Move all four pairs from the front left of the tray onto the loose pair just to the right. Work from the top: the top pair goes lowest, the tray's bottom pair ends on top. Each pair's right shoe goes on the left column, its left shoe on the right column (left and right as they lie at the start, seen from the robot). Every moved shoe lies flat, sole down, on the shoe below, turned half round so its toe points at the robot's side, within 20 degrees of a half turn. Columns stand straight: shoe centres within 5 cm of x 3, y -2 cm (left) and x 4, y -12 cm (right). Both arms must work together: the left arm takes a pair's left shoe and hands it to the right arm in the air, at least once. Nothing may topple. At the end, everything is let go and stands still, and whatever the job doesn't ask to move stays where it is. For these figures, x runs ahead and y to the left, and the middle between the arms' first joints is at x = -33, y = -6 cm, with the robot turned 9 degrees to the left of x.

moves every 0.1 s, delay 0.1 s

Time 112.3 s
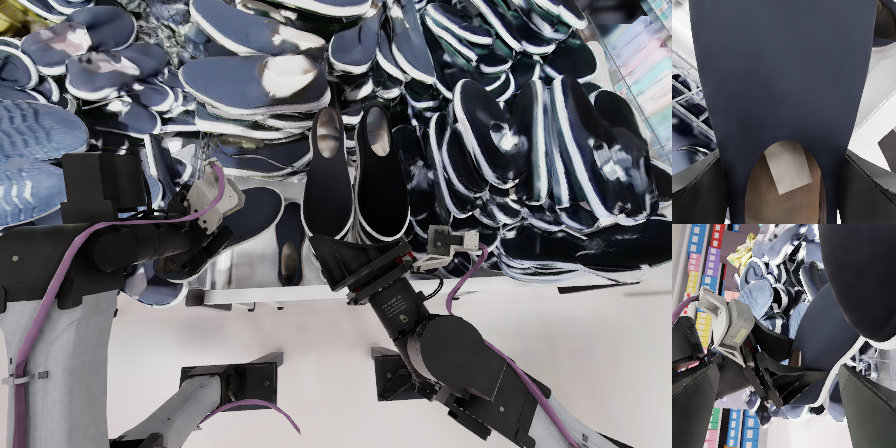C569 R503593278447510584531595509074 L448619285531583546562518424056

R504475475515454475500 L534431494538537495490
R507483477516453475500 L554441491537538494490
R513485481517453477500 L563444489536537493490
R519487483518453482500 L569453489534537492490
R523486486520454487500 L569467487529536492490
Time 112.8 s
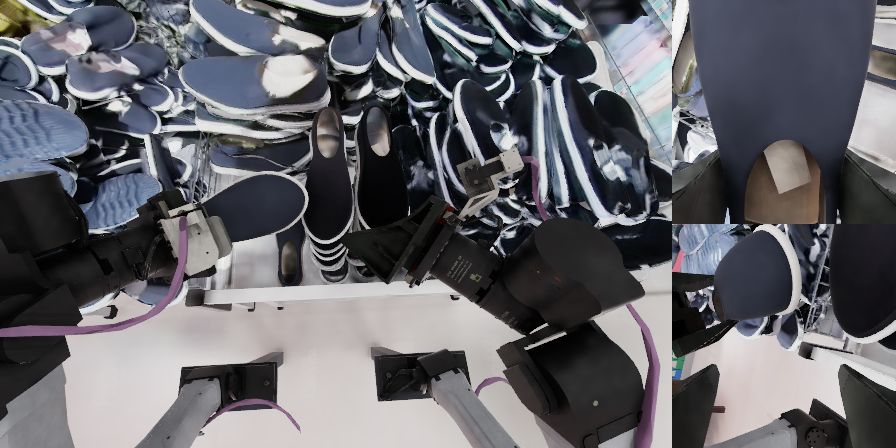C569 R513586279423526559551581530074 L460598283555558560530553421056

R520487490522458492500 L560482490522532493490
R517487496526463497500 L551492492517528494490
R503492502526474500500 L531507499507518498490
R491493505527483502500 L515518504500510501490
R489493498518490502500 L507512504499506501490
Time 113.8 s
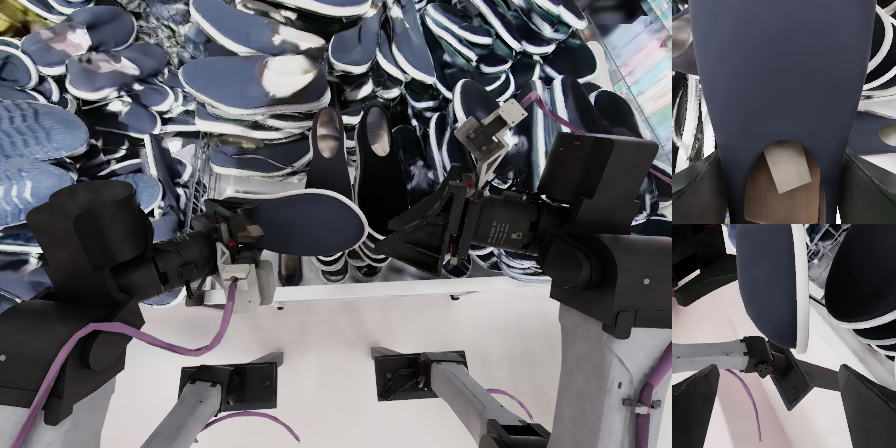C569 R519585280408528528540566563074 L478600284575545548506568427056

R497499497501497501500 L505494498502504498490
R497499497500497501500 L505493498503504498490
R497499497500497501500 L505493498502504498490
R497499497501497501500 L506494498502504498490
R497499497501497501500 L506493498502504498490
R497499497500497501500 L505493498502503498490
R497499497500497501500 L505493498502503498490
R497499497501497501500 L505493498502503498490
R497499497501497501500 L505493498502503498490
R483504501499496502500 L505493498502503498490
R471509504498496503500 L505493498502503498490
R472512501492497503500 L505494499502503498490
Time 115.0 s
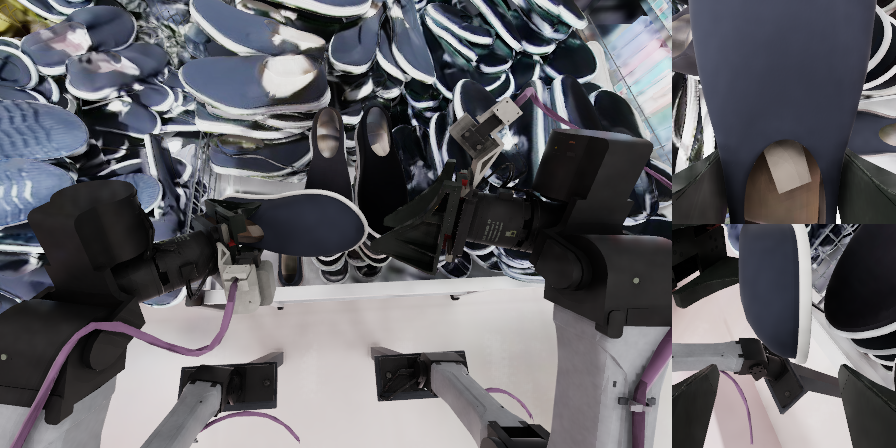C569 R516585281407526527537562569074 L478600284575545548505568427056

R476513499488501502500 L504494499502503498490
R478511502491502501500 L503495500502502499490
R479510501492502500500 L502495500
R482509501493502499500 L501496501
R488508501494502499500 L501496501
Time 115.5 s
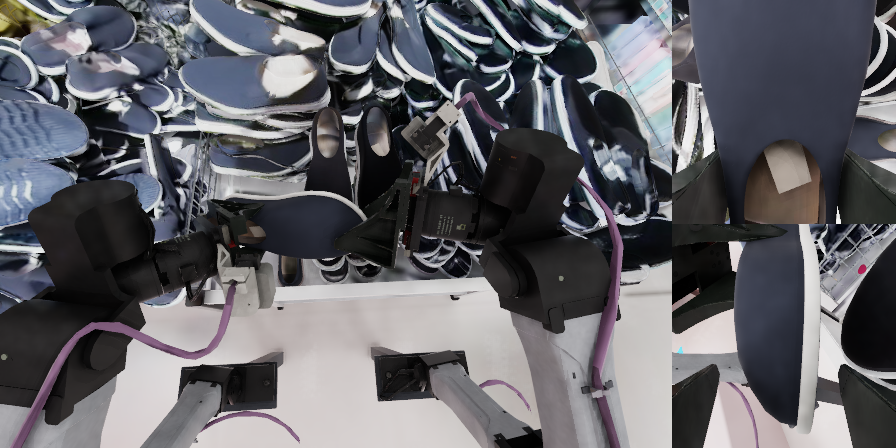C569 R506589282406525523533567567074 L479599283577544546505568427056

R490507502496502499492 L501496501
R491507502497502499492 L501496501
R491506501497501499495 L501496501
R496505500498501499460 L501496501
R499504500498500499461 L500496501
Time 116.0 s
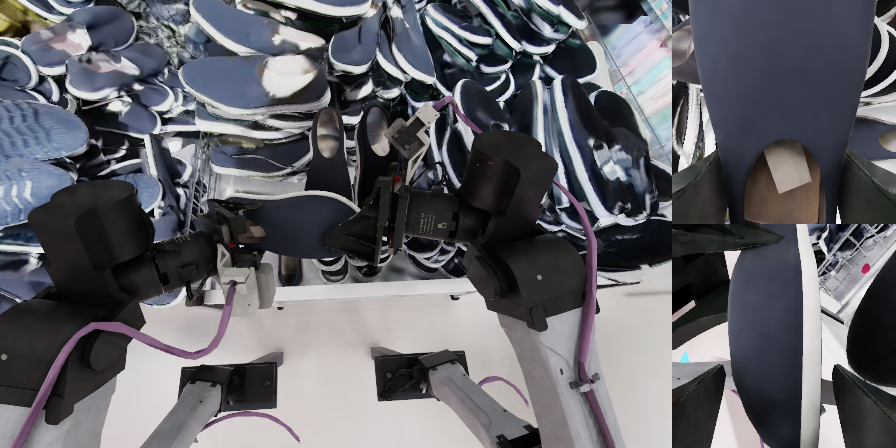C569 R502590283406525523534569564058 L479599283577544546504568427056

R500504500499500499478 L500497500
R500503500499500499484 L499497500
R500503500499500499485 L497500500500498501490
R500503500499500499485 L495502501499497502490
R500503500 L495502501499497502490
R500503500 L495502501499497502490
R500503500 L495502501499497502490
R500503500 L495501501500497502490
R500502500 L495501502500497502490
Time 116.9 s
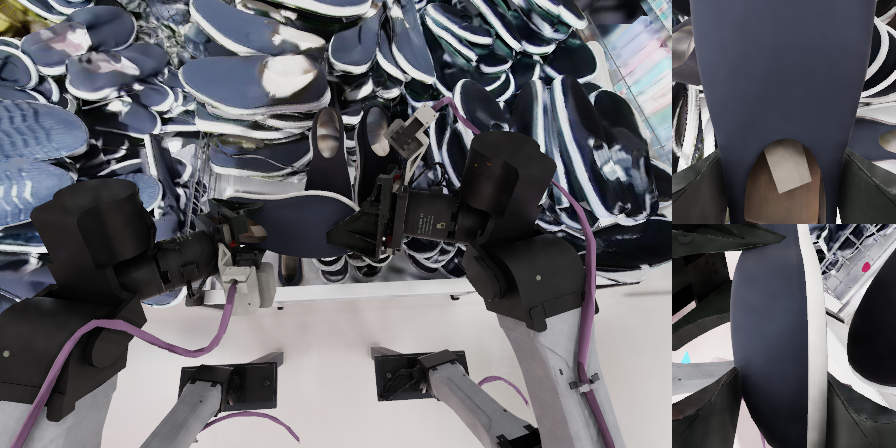C569 R502590283406526523535569563043 L479599284577544546504568427056

R500502500 L495501502500497502490
R500502500 L495501502500497502490
R500502500 L495501502500497502490
R500502500 L495501502500497502490
R500502501 L495501502500497502490
L495501502500497502490
L495500502500497502490
L496500502500497501490
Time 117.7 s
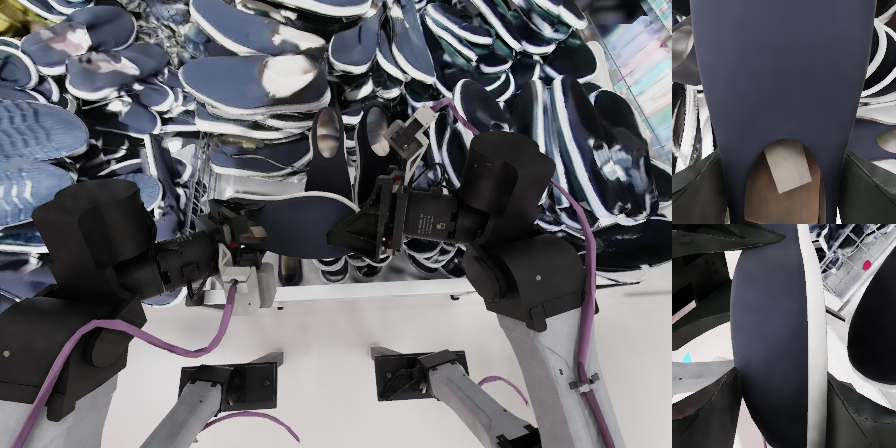C569 R502591282406526523535570563043 L479600283577545545504568427056

L496500502
L496500502
L496500502
L496500502
L496500502
L497500502
L497500501
L497500501
L497500501
L497499501
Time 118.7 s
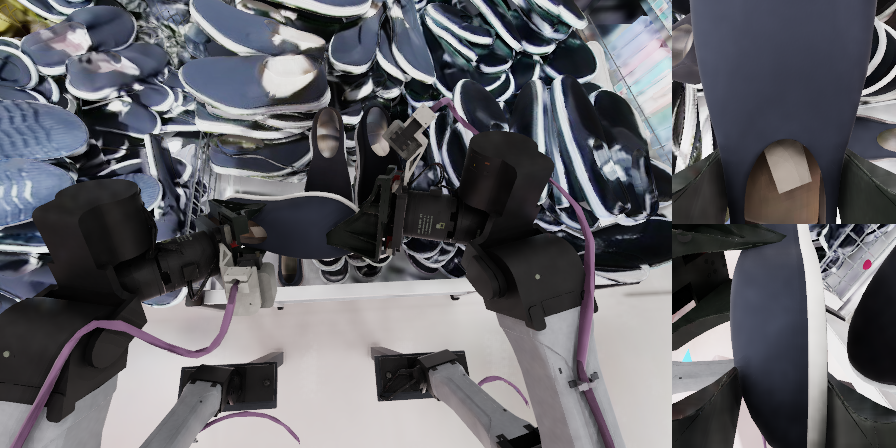C569 R502591283406526523535570563043 L479600283577545546504568427056

L497499501
L497499501
L497499501
L498499501
L498499501
L498499501
L497499500500499500517
L496498500501499500517
L488493495501499500513
R499497498 L484491487
R499495496500498502490 L477485479500503499500
